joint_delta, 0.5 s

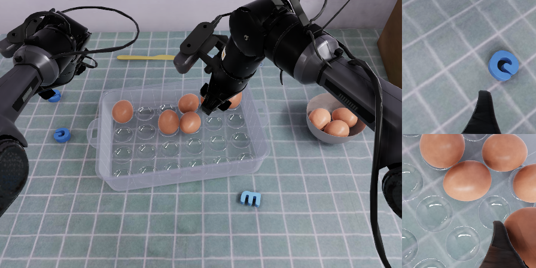R joints 35 133 -131 -1 64 -23, 478 23 103, 35 22 -91, 81 -56 18, 44. L joints -8 129 -117 39 62 -73, 553 362 71, 38 47 -80, 81 -59 4, 55. Camera 48 48 543, 61 1 -79, 0 -100 -2

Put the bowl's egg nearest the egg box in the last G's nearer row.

R493568440527515495495 L500500500500500500499
